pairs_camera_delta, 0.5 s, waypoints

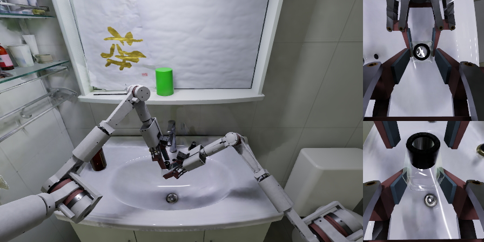R -58 221 751, -75 50 44, 18 -49 85, 44. L -70 172 724, 29 86 42, -19 49 -85, 43. Base. Head 0 30. Camera 643, -1 -87 -50

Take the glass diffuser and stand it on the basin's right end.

R: position x=+2 y=+13 z=+11 rotation rx=-0.1 ry=+0.2 rz=-0.3 grip=-12 | L: position x=-3 y=-23 z=-5 rotation rx=+3.1 ry=-4.3 rz=-6.6 grip=+1 | base forward=+0 left=+0 turn_left=+0.0
